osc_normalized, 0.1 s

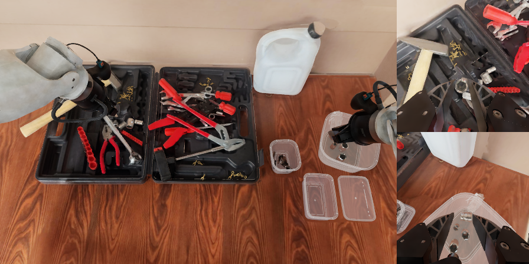R 542 -364 52, 39 24 -89, 51 -86 -1, 39. L 538 246 58, 26 -16 -95, -52 -85 0, 24. Camera 109 -48 788, 47 6 -88, 12 -99 0

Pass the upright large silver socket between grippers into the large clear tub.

[-0.017, 0.041, 0.117, 0.019, -0.020, 0.027, 0.02, -0.006, -0.022, 0.093, -0.051, 0.020, 0.026, 1.00]
